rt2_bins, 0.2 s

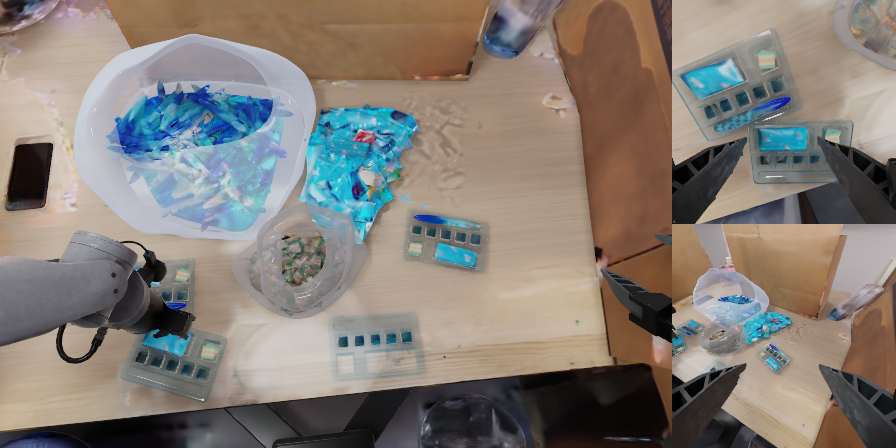R 251 -394 330, 74 31 -59, 40 -92 2, 82. L 294 237 57, 2 1 -100, -37 -93 -1, 82. Camera 94 -31 848, 41 -4 -91, -10 -99 0

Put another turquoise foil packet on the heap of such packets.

0 128 128 128 128 128 128 1 126 128 124 128 129 129 1
